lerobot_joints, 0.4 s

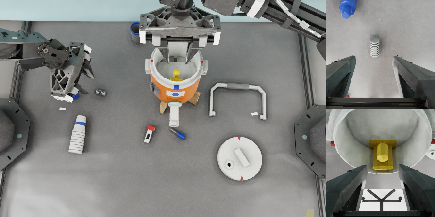R joints -20 24 -29 13 102 69, 134 -35 245, -28 0 -96, 0 -100 0, 33. L joints 37 -7 47 -19 41 -115, 140 206 56, -6 -27 -96, 97 -24 0, 41. Camera -145 -12 810, 28 1 -96, 2 -100 0
{"right_j1.pos": -19.8, "right_j2.pos": 24.3, "right_j3.pos": -29.1, "right_j4.pos": 13.1, "right_j5.pos": 102.0, "right_j6.pos": 69.3, "right_grip.pos": 51, "left_j1.pos": 37.5, "left_j2.pos": -7.3, "left_j3.pos": 47.3, "left_j4.pos": -19.4, "left_j5.pos": 40.7, "left_j6.pos": -115.2, "left_grip.pos": 63}

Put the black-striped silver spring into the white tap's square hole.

{"right_j1.pos": -19.8, "right_j2.pos": 24.3, "right_j3.pos": -29.1, "right_j4.pos": 13.1, "right_j5.pos": 102.0, "right_j6.pos": 69.3, "right_grip.pos": 52, "left_j1.pos": 36.4, "left_j2.pos": -1.5, "left_j3.pos": 48.7, "left_j4.pos": -22.1, "left_j5.pos": 33.8, "left_j6.pos": -112.6, "left_grip.pos": 47}
